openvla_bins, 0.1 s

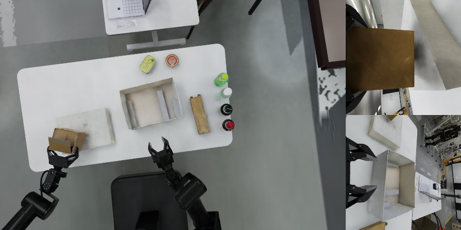R -77 131 1137, -38 -70 61, 92 -38 13, 58. L -524 136 1177, 19 -92 35, -97 -24 -10, 104. Camera 1366, 1 -6 -100

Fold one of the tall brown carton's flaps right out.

126 130 125 122 129 125 118 140 133 128 127 127 136 151
